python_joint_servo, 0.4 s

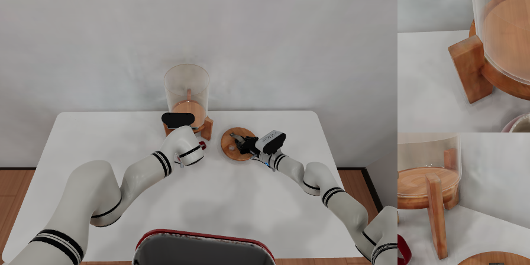R joints 22 99 -122 -44 -28 -21 69, 503 -215 56, 73 43 -53, 50 -86 0, 20. L joints -80 -124 128 34 -31 -65 -63, 480 35 79, 47 12 -88, 0 -99 -14, 11. Camera 92 -3 817, 52 -6 -85, -9 -100 1
right.servo_j([0.391, 1.730, -2.134, -0.760, -0.497, -0.370, 1.201])
right.gripper.move(0.020)
left.servo_j([-1.395, -2.168, 2.242, 0.591, -0.542, -1.133, -1.103])
left.gripper.move(0.011)

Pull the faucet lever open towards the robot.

right.servo_j([0.391, 1.729, -2.134, -0.762, -0.497, -0.372, 1.201])
right.gripper.move(0.031)
left.servo_j([-1.396, -2.166, 2.241, 0.591, -0.546, -1.134, -1.099])
left.gripper.move(0.033)
